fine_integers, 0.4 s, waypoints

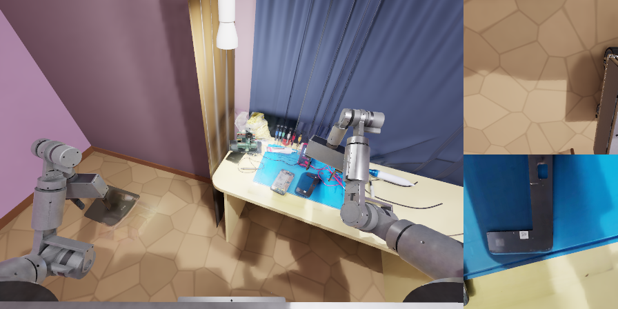R 641 -391 110, 0 0 -100, -62 -78 0, 96. L 471 532 112, -3 -1 -100, -1 -100 1, 96. Base. Camera 61 -2 803, 71 0 -71, 0 -100 0
64058,-39091,11050,29615,-10391,24,9595,47063,53162,11164,31297,-96,-479,9592,0,0,0

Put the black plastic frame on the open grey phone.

64121,-39001,3113,29795,-10027,31,9600,47062,53171,11157,31297,-94,-475,9592,-1,-2,-5
